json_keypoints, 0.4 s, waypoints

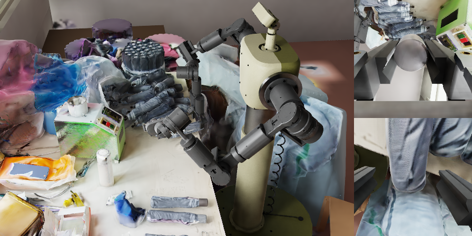R 241 -279 55, -8 -18 -98, 38 -92 14, 72. L 484 83 322, 7 -87 -50, 97 17 -17, 31. Camera 533 1500 1315, -8 -82 -56, -99 10 0
{"right": {"points": [250.5, -257.8, 172.5, 223.3, -237.1, 48.6, 258.0, -321.6, 61.1]}, "left": {"points": [476.3, 187.3, 381.8, 509.2, 87.8, 317.9, 459.4, 79.0, 326.6]}}

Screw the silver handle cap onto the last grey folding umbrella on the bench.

{"right": {"points": [246.1, -263.7, 142.4, 219.3, -242.0, 18.2, 254.5, -328.7, 31.4]}, "left": {"points": [476.4, 187.3, 381.7, 494.0, 85.1, 320.5, 474.6, 81.7, 324.0]}}
